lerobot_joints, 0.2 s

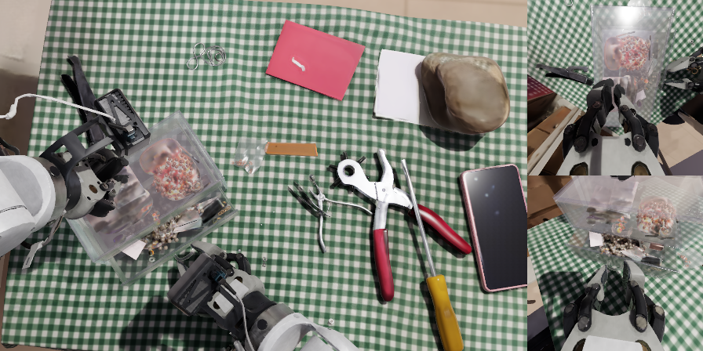R joints -104 -77 51 -98 -99 -10 8, 250 89 29, 55 73 -41, 80 -60 0, 26. L joints 77 -42 -59 -118 46 -10 -65, 343 186 104, 29 -32 -90, -76 -65 -1, 0. Camera 215 -13 941, 17 1 -99, 7 -100 0
{"right_j1.pos": -104.3, "right_j2.pos": -77.0, "right_j3.pos": 51.2, "right_j4.pos": -97.7, "right_j5.pos": -99.0, "right_j6.pos": -10.4, "right_j7.pos": 7.7, "right_grip.pos": 22, "left_j1.pos": 76.9, "left_j2.pos": -41.6, "left_j3.pos": -58.9, "left_j4.pos": -118.1, "left_j5.pos": 46.4, "left_j6.pos": -9.7, "left_j7.pos": -64.9, "left_grip.pos": 0}

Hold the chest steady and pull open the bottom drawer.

{"right_j1.pos": -106.7, "right_j2.pos": -75.0, "right_j3.pos": 51.5, "right_j4.pos": -99.7, "right_j5.pos": -98.8, "right_j6.pos": -10.1, "right_j7.pos": 6.6, "right_grip.pos": 14, "left_j1.pos": 77.0, "left_j2.pos": -41.6, "left_j3.pos": -58.7, "left_j4.pos": -117.9, "left_j5.pos": 46.2, "left_j6.pos": -9.8, "left_j7.pos": -65.2, "left_grip.pos": 0}
